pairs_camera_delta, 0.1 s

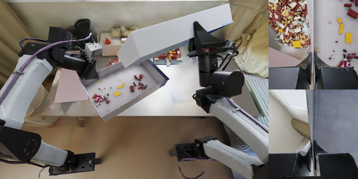R 193 -194 386, -17 -97 -19, -31 -13 94, 4. L -178 -66 588, 61 8 78, 54 68 -50, 4. Camera 719, -1 -48 -88

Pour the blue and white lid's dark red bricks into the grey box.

R: position x=+4 y=+7 z=-9 rotation rx=+4.1 ry=-2.6 rz=-0.4 grip=-4 | L: position x=+3 y=-2 z=-1 rotation rx=+0.2 ry=+0.8 rz=-0.2 grip=-4
